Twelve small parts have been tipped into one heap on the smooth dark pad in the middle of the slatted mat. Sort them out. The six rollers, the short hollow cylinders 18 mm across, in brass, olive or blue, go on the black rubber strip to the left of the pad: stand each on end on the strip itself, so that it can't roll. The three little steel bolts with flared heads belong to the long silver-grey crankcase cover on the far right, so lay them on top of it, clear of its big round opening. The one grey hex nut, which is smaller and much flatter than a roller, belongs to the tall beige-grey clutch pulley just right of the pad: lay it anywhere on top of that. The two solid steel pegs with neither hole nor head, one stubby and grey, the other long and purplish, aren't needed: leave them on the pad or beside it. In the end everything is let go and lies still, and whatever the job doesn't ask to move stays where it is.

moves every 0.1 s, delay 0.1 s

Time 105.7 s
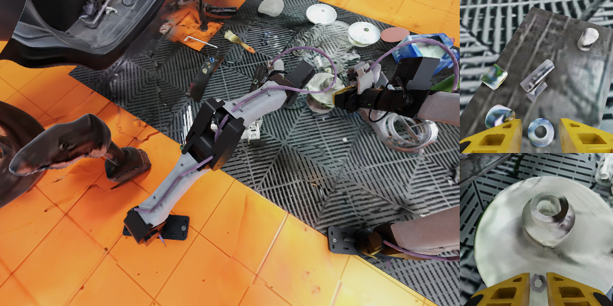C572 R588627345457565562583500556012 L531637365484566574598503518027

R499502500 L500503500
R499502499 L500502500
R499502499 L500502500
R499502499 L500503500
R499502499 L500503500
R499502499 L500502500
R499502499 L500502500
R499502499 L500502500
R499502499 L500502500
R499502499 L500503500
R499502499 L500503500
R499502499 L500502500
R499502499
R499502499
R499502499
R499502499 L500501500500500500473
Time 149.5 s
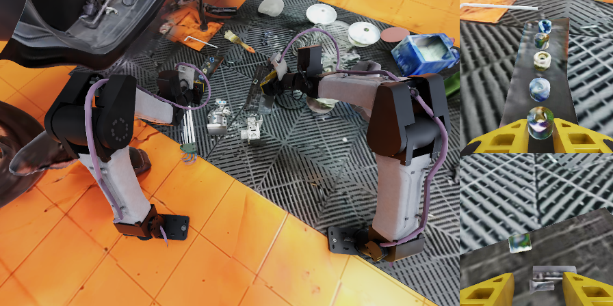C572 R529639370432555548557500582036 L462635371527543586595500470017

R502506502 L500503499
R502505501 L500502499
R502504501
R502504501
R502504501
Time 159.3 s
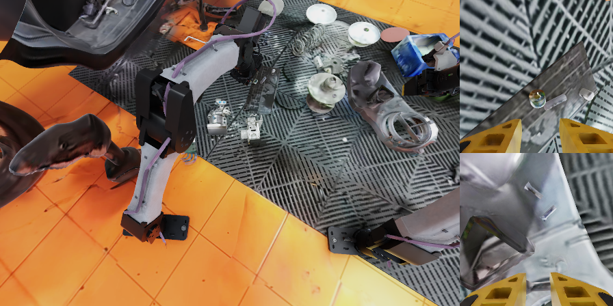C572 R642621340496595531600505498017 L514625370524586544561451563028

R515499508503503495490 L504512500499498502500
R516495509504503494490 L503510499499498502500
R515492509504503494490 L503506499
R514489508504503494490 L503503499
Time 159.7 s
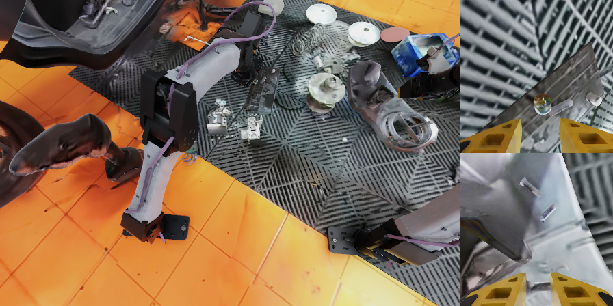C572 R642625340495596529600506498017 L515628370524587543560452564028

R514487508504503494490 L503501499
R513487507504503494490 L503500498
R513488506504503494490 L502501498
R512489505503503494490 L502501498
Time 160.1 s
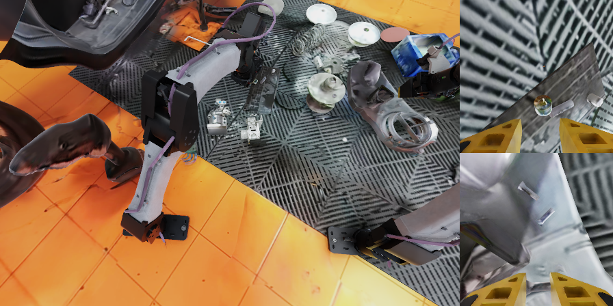C572 R643625341495595530600506498017 L515628370523587543560452564028

R512489505503503494490 L502501499
R512489505503503494490
R512489505504503494490
R512489505504503494490
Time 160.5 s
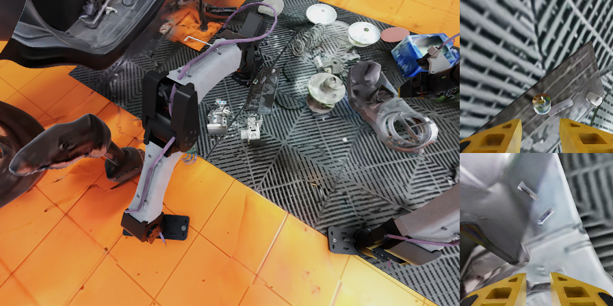C572 R643625341496595530600505498017 L515628370523587544560452564028

R511489505503503495490
R509490503503503496490 L500502498
R509490503503503496490 L500501498
R508490503503502496490 L499501498
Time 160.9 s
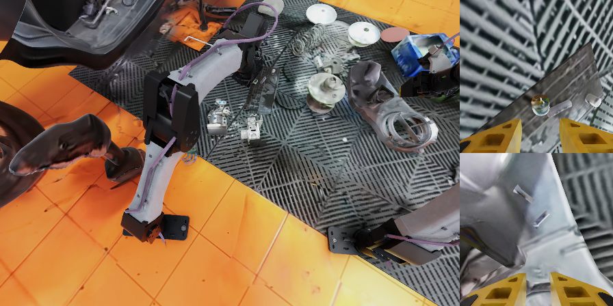C572 R644625341497595530600504497017 L516628370522587544560452564028

R508490503503502496490 L499501498
R508490503503502496490 L498501498
R508490503503502496490 L499501498
R508490503503502496490 L499501498
R508491502502502496490 L499501498
R507491502502502497490 L499501498
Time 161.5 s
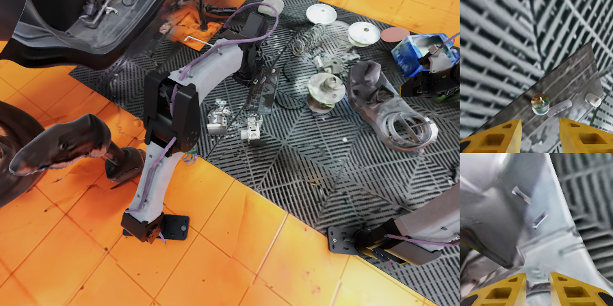C572 R644625342498595531600503497017 L516628370522587544560452564028

R505491501502502498490 L499501498
R504491502502501498490 L499501498
R504491502502501498490 L499501498
R504491502502501498490 L499501498
R504491502502501498490
R505501505502501498490 L504509502
R507510508502501498490 L508517505
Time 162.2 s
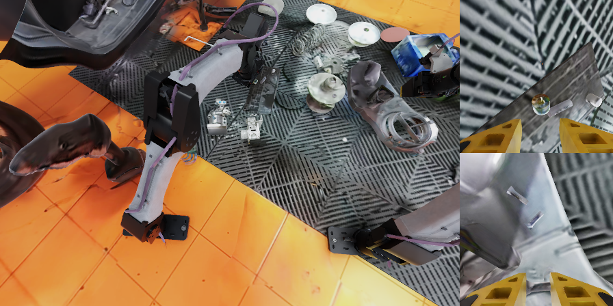C572 R645625342499595531600502496017 L516628370522587544560452564028

R507510507 L508517505
R506518507 L506517502
R506522505 L504510501
R505523505 L504504502501499500500
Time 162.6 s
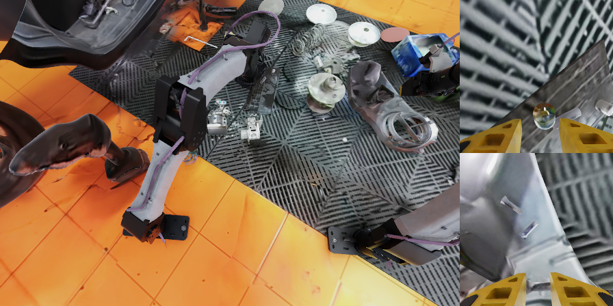C572 R646626344501594533600500496017 L518634371522587543560453565028

R504521503 L503501502
R503518502 L503503502
R503516501 L503505503
R502517499 L503507505
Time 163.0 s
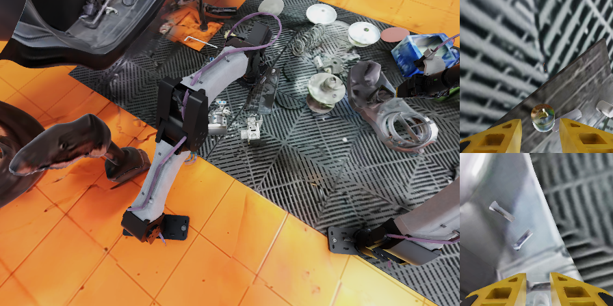C572 R648630345501594534600500496017 L519635372521587544560453565028

R501519498 L502506504
R501520498 L502505504
R500519498 L502503503
R500517498 L502503503
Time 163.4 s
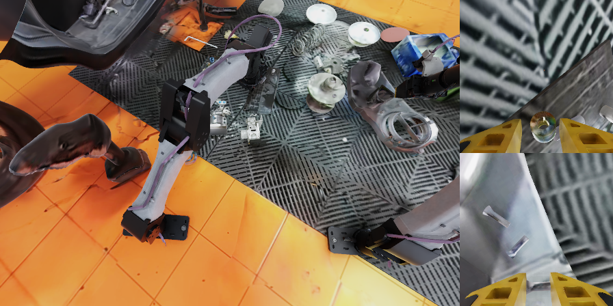C572 R648632346502594534600500495017 L520637373521587544560452565028

R500514498 L500503501
R500512497 L500503499
R500511497 L500503499
R500511497 L499503499
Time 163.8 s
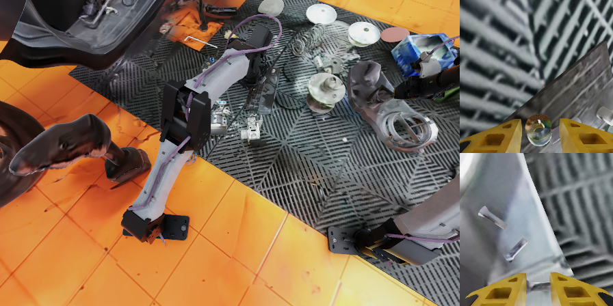C572 R648633346502594534600500495017 L520637374522587545559452565028

R499511497 L499503499
R499511497 L500503499
R499511497 L500503499
R499511497 L499503499
R499511497 L499503499
R499510497 L499503499
R499507497 L499503499
R500504498 L499503499
R500502499 L500503499
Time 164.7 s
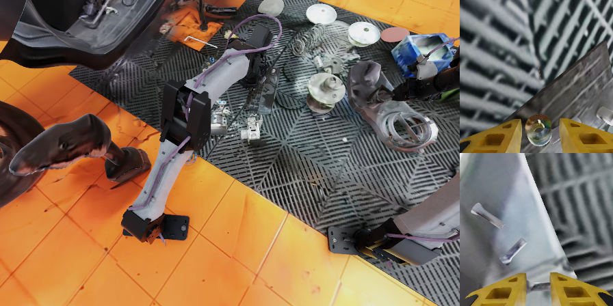C572 R648635346501595533600500495017 L520637374522587545559452565028

R500501499 L500503499
R500502498 L499503499
L499503499
R500502498 L499503499
R500501498 L500503499
R500502498 L500503499
R500501498 L499503499
R500502498 L500503499
R500502498 L500503499
R500501498 L500503499
R500501498 L499503499
R499502498 L499503499
R500501498 L499503499499500500473
R500502498 L499503499499500500473
R500501498 L499503499499500500484
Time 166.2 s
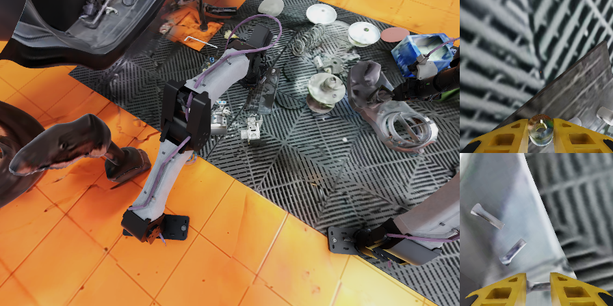C572 R648635346501594533600500495017 L520637374522587545559452565017

R499502498 L500503499499500500484
R500502498 L500503499499500500484
R500502498 L500502499
R500502498 L499502499
R500501498 L500502499
R500501498 L499502499
R500502498 L500502499
R500502498 L500502499
R499502498 L500502499
R499502498 L500502499
R500502498 L500502499
R500502498 L500502499
R500501498 L500502499
R500501498 L500502499
R500502498 L499502499
R499502498 L500502499
R499502498 L500502499
R500502498 L499502499
R499501498
R499501498 L500502499
R500502498 L500502499
R499502498 L500502499
R500501498 L500502499
R500502498 L500502499
R500501498 L500502499
R500501498 L499502499
R499501498 L500502499
R500502498500500501514 L500492500501500499490
R500501498500500501511 L501482501503500498490
R500501498500500501509 L501467503505500497490
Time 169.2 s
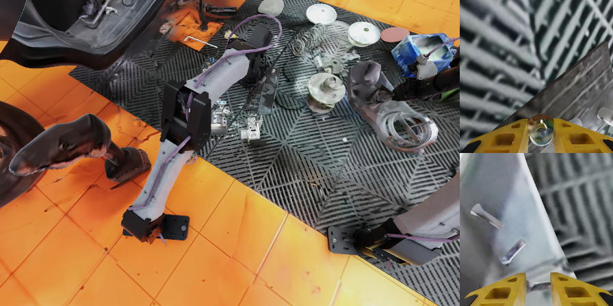C572 R648635346501594533600500495023 L520637374521587545559452565017

R499501498 L501453504507501496490
R498501498 L502443505509501495490
R498498498 L498429507511502496490
R499494498500500500500 L495420508513503497490
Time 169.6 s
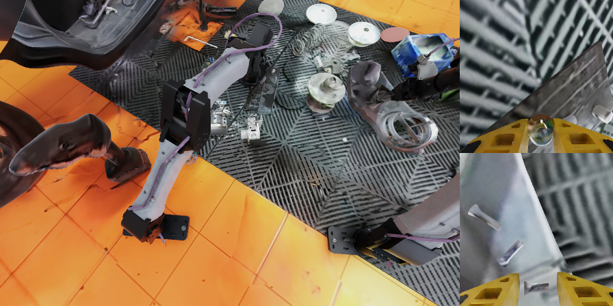C572 R649636346502594533600500495028 L520634374522586546559451564017

R499491499501500500500 L492417509513505498490
R499484500502500499500 L487418510516507500490
R499477500504500498500 L480420511517507502490
R500470501505500497500 L473425511518508504490
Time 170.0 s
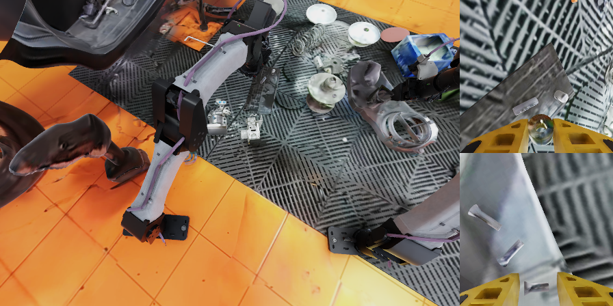C572 R649636346502594533600500495028 L520619375525582552562445557017

R499459502507500497500 L466427512521509507490
R499448504509500496500 L461430511524510510490
R493441504509500496500 L456435508526511512490
R487439503508501496500 L455435508528512513490
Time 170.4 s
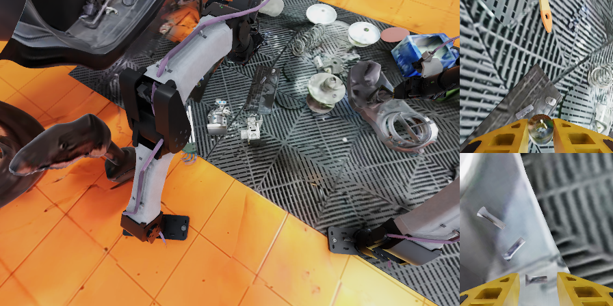C572 R649631346503593536600499495028 L510607377524577559570444544017

R478445500506501498500 L455439505529512514490
R472452498504502499500 L455443504530511515490
R474463499503500499500 L469452504525508511490
R472467497502501500500 L470458500524508511490
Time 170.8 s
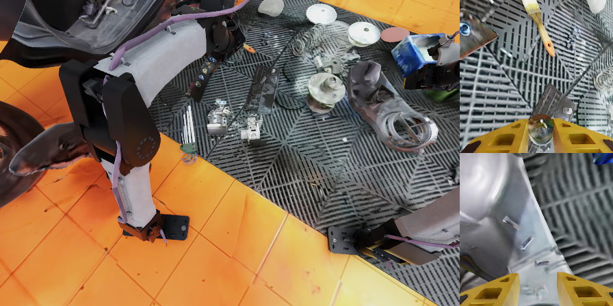C572 R646619347506591541600497493028 L496599375520570569582450527017

R473468495 L467463497524508513490
R477470494 L469468494520506511490
R475466494503502500500 L466468494521505512490
R474465494504502500500 L466468493522506513490
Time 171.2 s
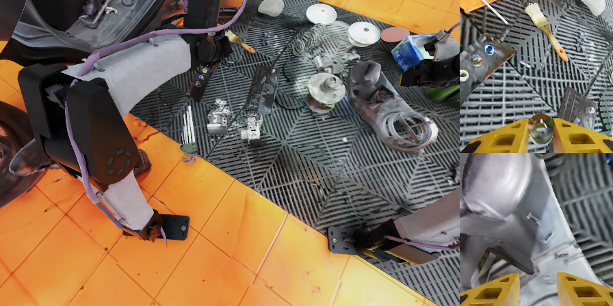C572 R639616346506591540600497492028 L488600372518565574589458515017

R475467493503502500500 L467473488520505513490
R475467494503502499500 L467477487520505513490
R475468493503502499500 L467479487520505513490
R474470491503502500500 L467483485519505514490
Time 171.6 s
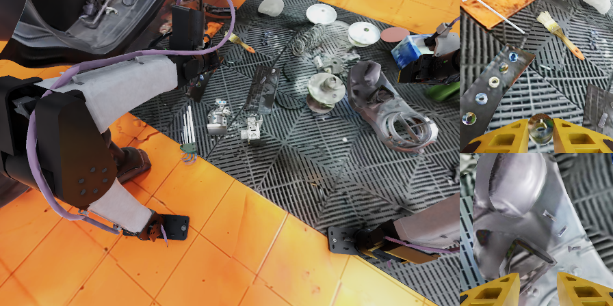C572 R633611345506591541600498490028 L478603366514560579595469507017

R473470490503502500500 L468487484519504514490
R474470490504502500500 L470489485519504514490
R474470490504502500500 L472491484518504513490
R474471489504502500500 L475495486517504512490
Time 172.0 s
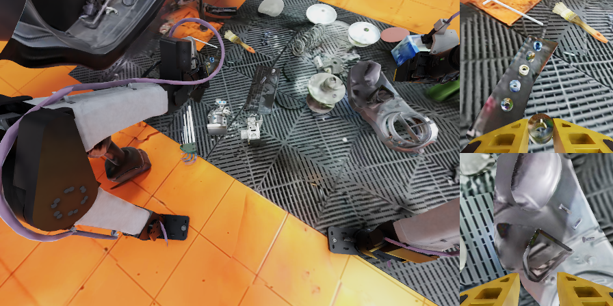C572 R626607343506591541599499489028 L469610358509557581599483500017

R474472489504502500500 L477497488517503511490
R474473488504502500500 L479499490517503510490
R481476491503502500500 L486488496516502507490
R483478491503502500500 L490489505515501504490
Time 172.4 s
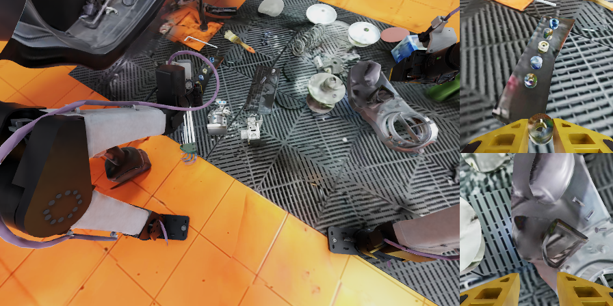C572 R620604341506591542599500488028 L462620351506555583600495496017

R484480491503502499500 L494492511514501503490
R483480490503501499500 L493502510511500502490
R483479491504501499500 L492509506508500502490
R486478492505501500500 L492504505508500502490
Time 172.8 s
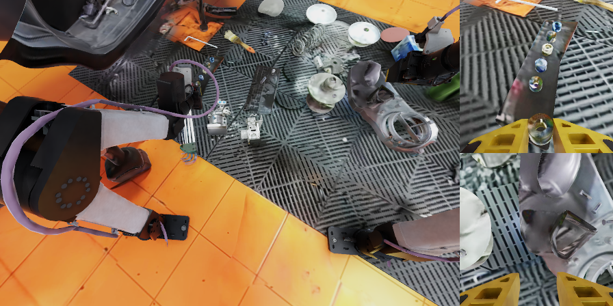C572 R616603339506591541599500486028 L461623353506550586600498494017

R490480494504501499500 L494494505509500501490
R491480496504500499500 L496490506508500501490
R491481497504500499500 L496491506508500500490
R490481496504500499500 L496494507507500500490
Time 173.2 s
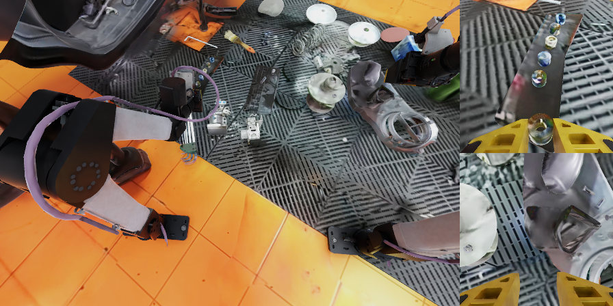C572 R614602337506591541599500485028 L461627354505549587600500494017

R490481495504500499500 L496495507506499500490
R490481494504500499500 L497493508506500500490
R490481495505500499500 L497490509507500500490
R492481496505500499500 L497486509508500500490
